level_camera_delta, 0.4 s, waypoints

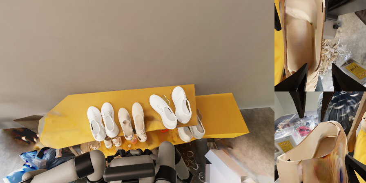R -189 1189 40, -89 14 -44, -40 22 89, 76. L -257 1141 3, 27 93 -23, 22 -30 -93, 37. Camera 1313, -2 88 47, 100 2 0

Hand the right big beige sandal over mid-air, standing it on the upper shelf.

R500500500500500500460 L515548488499499497501
